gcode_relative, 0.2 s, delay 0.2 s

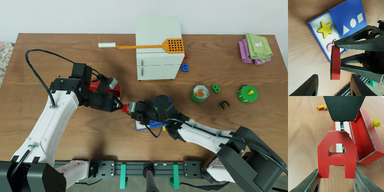R 247 84 125, 27 87 -41, 96 -19 22, 35. L 252 135 172, 4 -62 -78, -28 -76 59, 36. Camera 67 33 794, 34 -1 -94, 0 -100 1

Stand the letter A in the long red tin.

T1 G91 G1 X0.3 Y-0.1 Z-0.1 A0.0 B0.0 C0.0 S29.2
T2 G91 G1 X0.0 Y0.3 Z0.3 A0.0 B0.0 C0.0 S36.0
